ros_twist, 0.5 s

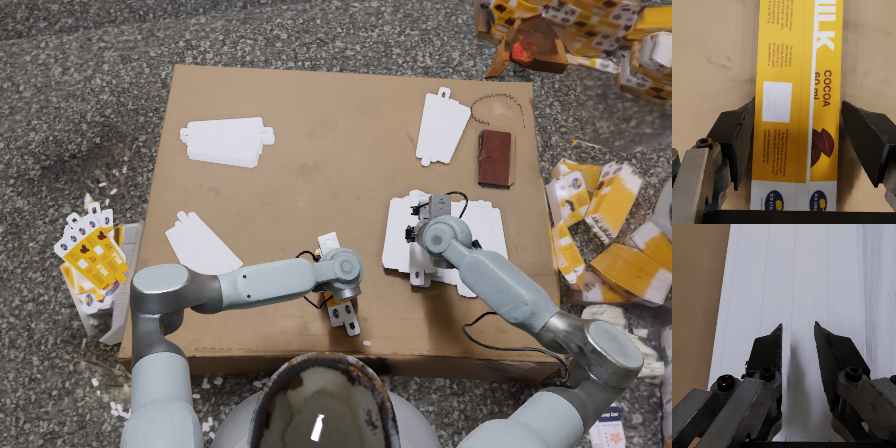R 548 -207 78, 38 8 -92, 3 -100 -7, 20. L 420 -2 18, 15 5 -99, 32 -95 0, 54. Camera 70 0 1389, 35 0 -94, 3 -100 1

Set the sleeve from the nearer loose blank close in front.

right_twist: {linear: {x: 0.017, y: -0.050, z: -0.013}, angular: {x: -0.02, y: 0.04, z: -0.05}}
right_gripper: {position: 0.020}
left_twist: {linear: {x: -0.003, y: 0.000, z: -0.005}, angular: {x: 0.00, y: 0.00, z: 0.00}}
left_gripper: {position: 0.049}
